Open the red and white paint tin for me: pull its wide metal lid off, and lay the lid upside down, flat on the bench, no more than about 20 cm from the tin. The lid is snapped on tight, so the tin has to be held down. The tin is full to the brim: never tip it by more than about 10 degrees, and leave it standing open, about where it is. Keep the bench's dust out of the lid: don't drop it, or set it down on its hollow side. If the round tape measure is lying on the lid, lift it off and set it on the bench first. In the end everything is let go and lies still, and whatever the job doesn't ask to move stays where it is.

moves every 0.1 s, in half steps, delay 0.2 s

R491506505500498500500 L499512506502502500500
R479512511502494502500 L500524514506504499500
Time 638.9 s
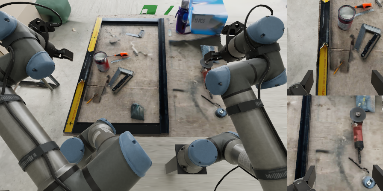C560 R586639375503589546600498497087 L404638376502589545600498499087

R451528525504488503500 L498556534514510498500
R430538535507482505500 L498578549520512497500
R403552549507476505500 L498608563526518497500
R392560554509474507500 L497618569530520496500
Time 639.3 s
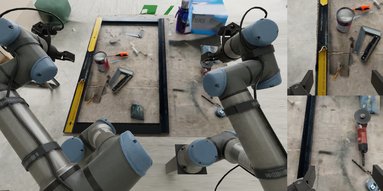C560 R577645380498587548600500505087 L404649382506585553600497492087

R384566557509472507500 L497628573529522494500
R384564557509472507500 L495626573529520494500
R386564557509470507500 L497626573529520494500
R384564557509470507500 L497626573530520496500
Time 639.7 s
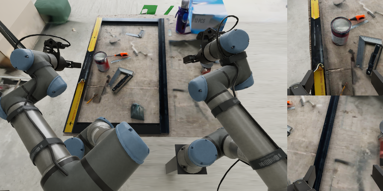C560 R559654389487585552598503520087 L404669394515575565598497480087

R386566555509470507500 L499616567528518496500
R384564555509472507500 L498606561526516497500
R386566555509472507500 L499574542518512496500
R384564557509472507500 L500552528512510496500
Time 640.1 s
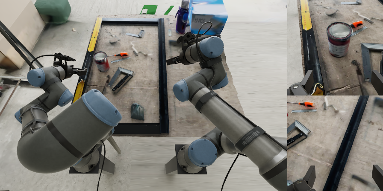C560 R538666399473581553592505538087 L403690406525561575595500469087

R384566557509470507500 L500520512504504499500
R384564555509472507500 L499510504
R386562555509472507500
R384562555509472507500
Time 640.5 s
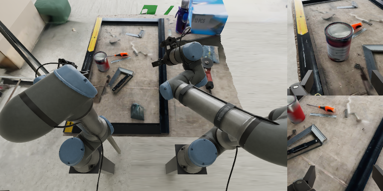C560 R518678409460576551584507554087 L403696410528558577594500465087

R384562557509470507500
R384562557509470507500
R386562557509472507500
R384564555509472507500
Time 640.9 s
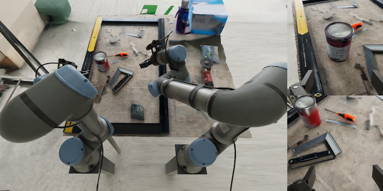C560 R494690421447571546570507571087 L403696410528558577594500465087

R384564555509472507500
R384564555509470507500
R386564555509472507500
R384564555509472507500
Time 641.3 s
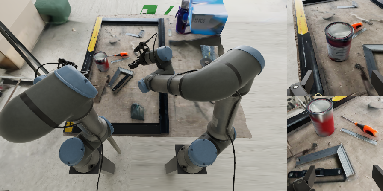C560 R476700430437566541558505581087 L403696410528558577594500465087

R384566555509472507500
R384564557509470507500
R398560550509474507500
R407552544509476507500
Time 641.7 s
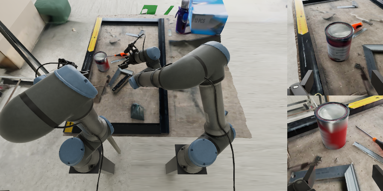C560 R455712440428561532543503590087 L403696410528558577594500465087

R435538529504484503500
R454526522504488501500
R483514508
R492508503
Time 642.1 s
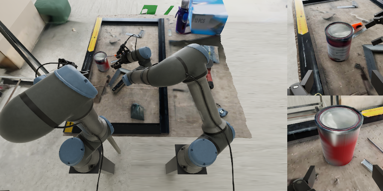C560 R442719446423558526532500595087 L403696410528558577594500465087

R500502498
hold
hold
hold
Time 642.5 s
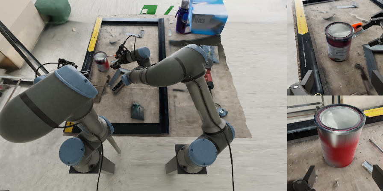C560 R441720446423558525531500595087 L403696410528558577594500465087

R490510503 L503504506
R482520504 L503506510
R461550511 L509516523
R445572515498502500500 L512522533
R434578519 L519534550
R436568518 L522540558
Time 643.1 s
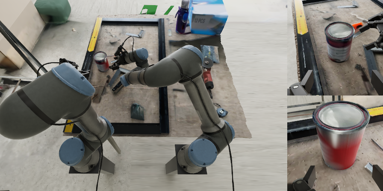C560 R435727448422558525531500595087 L404699413528558577594500465087

R447540515 L527548569
R459520513 L530552573
R475506509 L530550575
R481504509 L528548573500502500500
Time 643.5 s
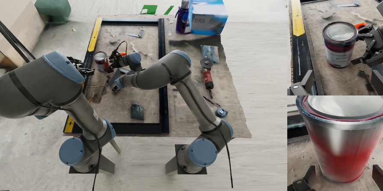C560 R425735451422558526531500595087 L409707424528558577594500465087

R488504504 L527538567
R490502503 L525530565
R494502503 L521516556
R496502502 L519508550
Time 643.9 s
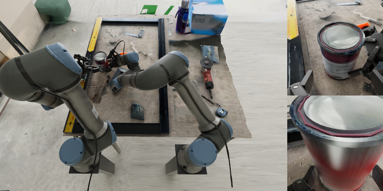C560 R422736452422558526531500595087 L414714438529558576594500465087

R500502500500502500482 L515502534
R500504500500502500482 L511502525
R500504500500500500482 L506502511
L503502506
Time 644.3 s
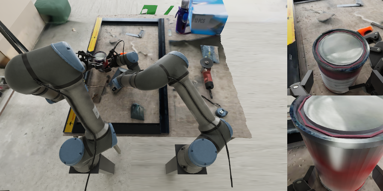C560 R422736452423558526532500595087 L416715444529558576594500465087

hold
hold
hold
hold
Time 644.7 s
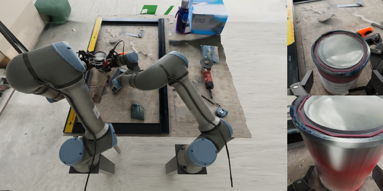C560 R422736452422558526532500595087 L416715444529558576594500465087

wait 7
L503500510
L505502520500502498500
L505504526
L505506524
L506504517
L504502514
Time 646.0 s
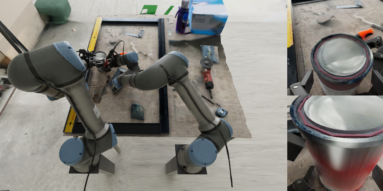C560 R422736452422558526532500595087 L417715448530557576593500464087

L503502506
hold
L500500500500500500483
L500500500500500500483
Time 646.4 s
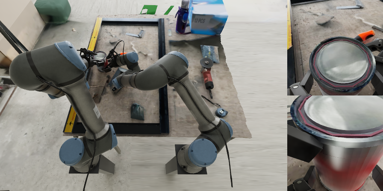C560 R422736452422558526532500595087 L418716450530557576593499464088

L500500500500500500483
L500500500500500500486
L500500500500500500486
L500500500500500500486
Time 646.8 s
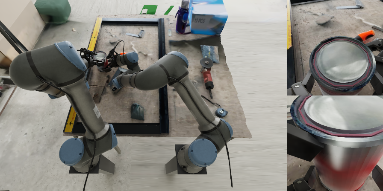C560 R422736452422558526532500595087 L418716450530557576593499464085

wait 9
L500496500
L500492500
L500488500
L500484500
L500480500
L500476500
L500476500
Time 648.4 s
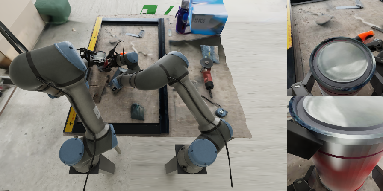C560 R422736452422558526532500595087 L418713450530558576593499464085

L500474500
L500470500
L500468500
L500476500
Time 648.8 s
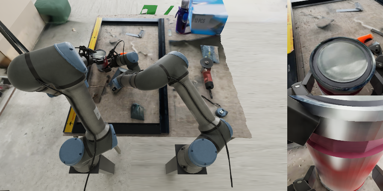C560 R422736452422558526532500595087 L418710450530558576593499464085

L500488500
hold
hold
R500502500500500500514 L500486500498498498490
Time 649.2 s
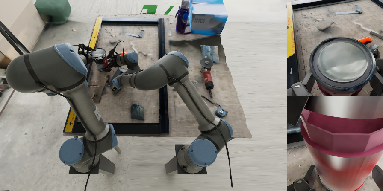C560 R422736452422558526532500595087 L418707450530558576593499464085

L500474500495498495490
L500442500486494488490
L500420500481492480490
R504500498 L502412498470486472490
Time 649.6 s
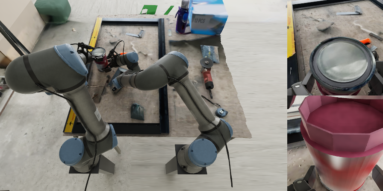C560 R422736452422558526532500595087 L418701450531560574594493466085

R508500497 L506426497465484466490
R513496494 L509450495459482461490
R518486496 L515468494456480457490
R531474490 L517482494454480456490
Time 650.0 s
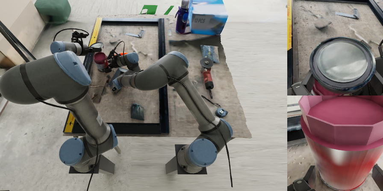C560 R424737451423558525532501595087 L419689449539568562592466480085

R541468489 L515482494454480456490
R556456483 L516482496456480457490
R564450482 L515484494456480457490
R562436484499504506500 L516486496454480458490
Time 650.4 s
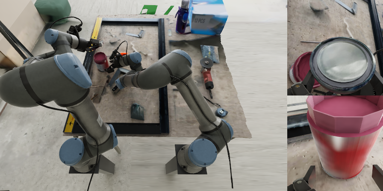C560 R432732449423558525532501595087 L423685448551571548580440505085

R551430491497504510500 L513486494454480456490
R535414504492508517500 L516486496454480456490
R524402511491508521500 L515486494454480456490
R514392516489512524460 L516484496454480456490
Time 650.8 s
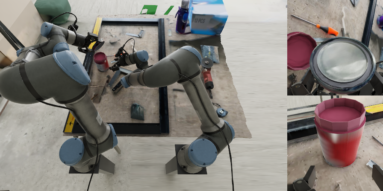C560 R440723447420555526534504594087 L425683447564568536561427530085

R512390519489512526460 L514484496454478456490
R511390521489512526460 L516484496454478458490
R513388521489512528460 L516484496454480458490
R511392519489510526474 L514486496459482461490
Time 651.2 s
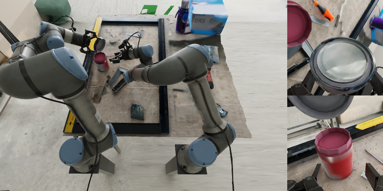C560 R442705450415544528539517591054 L429679446577557527535426558085

R512398519489510524481 L510488499465484464490
R508414515492508519495 L506494499475488475490
R508426513494508517500 L504496499484492482490
R505448507498506512500 L500500500493496493490
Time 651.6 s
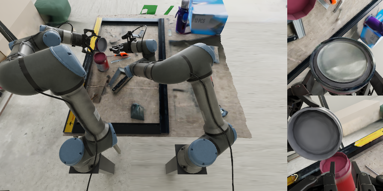C560 R444688453411534531541529586028 L431677446586545524512436576085

R505462505497504508500
R502478502
R502486502 L498504498
R502490500 L498504498
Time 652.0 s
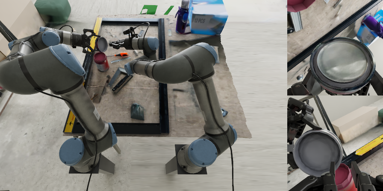C560 R445682455410530533542533584028 L431676446587543524509438578085

R502490500
R500494500
R500496500
R500496500
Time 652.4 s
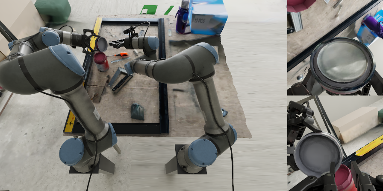C560 R445681455410530533542533585028 L431676446587543524509438578085

R500496500
R500496500
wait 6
R492500501
R482502504
R463506511
R449516515
R451518514
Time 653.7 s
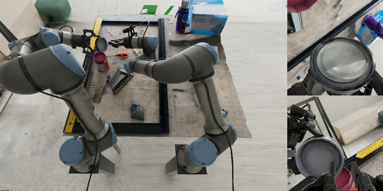C560 R442680455410529533542533585028 L431677446587543524509438578085

R461518511
R473518510
R477516507
R486514504
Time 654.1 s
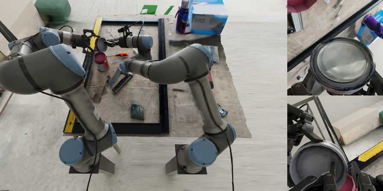C560 R435682458410529533542533585028 L431677446587543524509438578085

R492512501
R498512500500500498472
R498510500500500498472
R498508500500500498473
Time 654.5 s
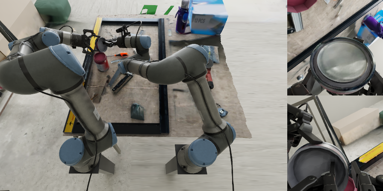C560 R433682458410529533542533585027 L431677446587543524509438578085

R498504498500498500488
R495502495500498500495
R495502495500498500495
R495502495500498500495
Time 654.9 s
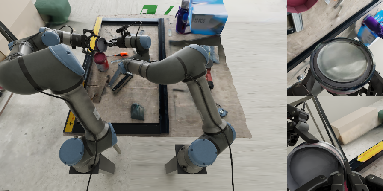C560 R434683459411530534542532585005 L431677445587543524509439578085

R495502495
R495502495
R495502495
R495502495
R495502495
R495502495
R495502495
R495502495
R495502495 L502498502500500500514
R495502495
R495502495
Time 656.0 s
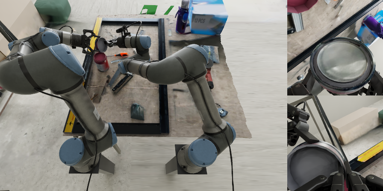C560 R434683459411530534542532585005 L431677445587543524509439578085

R496502497
L497490494
L491482489
R497504492496504499496 L467466478
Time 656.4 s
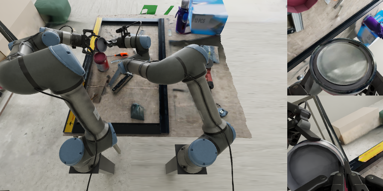C560 R433683459410529533542532585004 L431677446587543524509439578088

R498508488492508497496 L446456475
R492512471481520494497 L410456477
R488512457475528491497 L387462484
R482518440466540488497 L367466489
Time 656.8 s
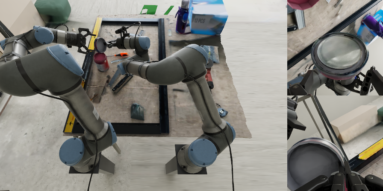C560 R433685457412533535546536581003 L423670441587543524509439579088

R481522434462544485497 L367468487
R481524428458546485497 L379470487
R481524428458546485497 L392474490
R481524428458546485497 L427482493
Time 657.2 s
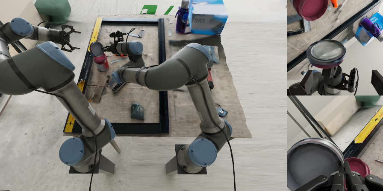C560 R429689445427550547568547556003 L399664439587543524509438578088

R481524428458548485497 L451488494
R483524428458548485497 L479494497
R482524426458548485497 L490498499
R481522428458546485497
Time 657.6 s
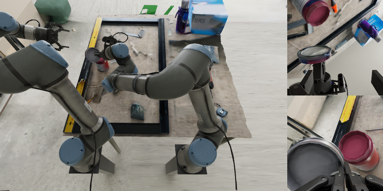C560 R426694432448569550584550520003 L389662439587543524509438578088

R481522428458546485497
R481530434460546485497
R484538436460548485497
R487554447458548485497
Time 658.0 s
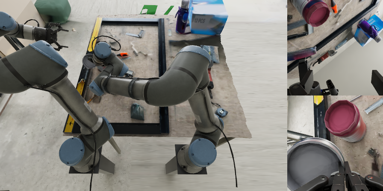C560 R422699419469586541589541481003 L389662439587543524509438578088

R488568451458548485497
R492590467458546485497
R495606476458546485497
R501620490458544485497
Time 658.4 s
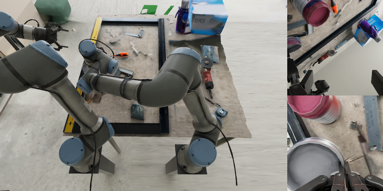C560 R420710410488596524581524447003 L389662439587543524509438578088

R503620496462542487497
R504602498475528491497
R504584499485516494497
R502552500496504497497
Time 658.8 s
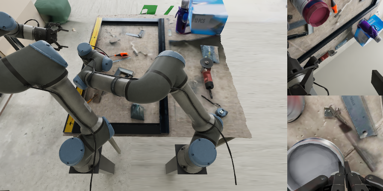C560 R420731409499600502566503424003 L389662439587543524509438578088

R500534502
R500518500
R502518498
R502512498
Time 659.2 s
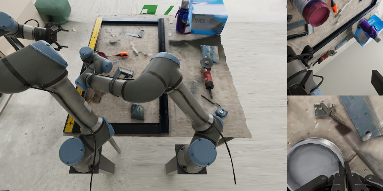C560 R420738409500600500564500423003 L389662439587543524509438578088

R502508500
R502504500500500500523
R502504500500500500523
R502504500500500500523
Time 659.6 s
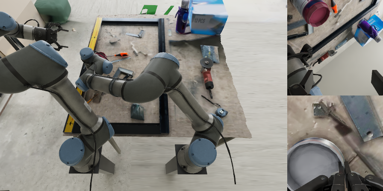C560 R420739409500600500564500423003 L389662439587543524509438578088

R502502500500500500510
hold
hold
hold
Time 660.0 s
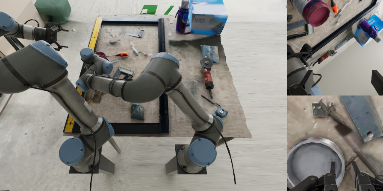C560 R420739408500600500564500423026 L389662439587543524509438578088

hold
R500486500
R500472500
R503434496
R507404491
R514386480500500500540
R519386473500500500540
R515414476500500500540
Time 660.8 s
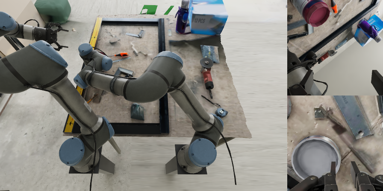C560 R422725407500600500564500423026 L389662439587543524509438578088

R512440484500500502540
R505474491500500500535
R503486496500500500522
R500496498500500500508
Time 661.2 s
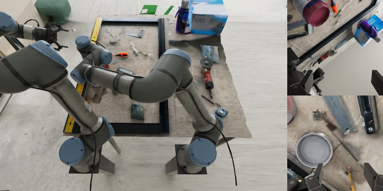C560 R424713404500600500564500423079 L389662439587543524509438578088

hold
hold
hold
hold
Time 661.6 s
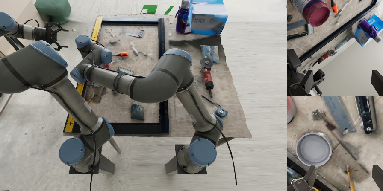C560 R424713404500600500564500423087 L389662439587543524509438578088

hold
hold
hold
hold
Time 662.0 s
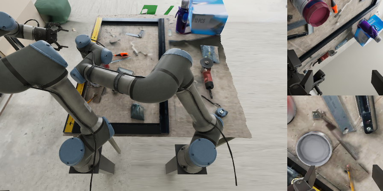C560 R424713404500600500564500423087 L389662439587543524509438578088

hold
hold
hold
hold
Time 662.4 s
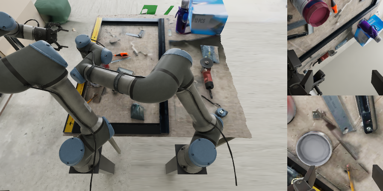C560 R424713404500600500564500423087 L389662439587543524509439578088

hold
hold
hold
hold
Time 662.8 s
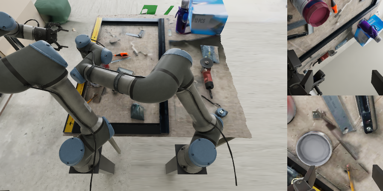C560 R424713404500600500564500423087 L389662439587543524509439578088

done
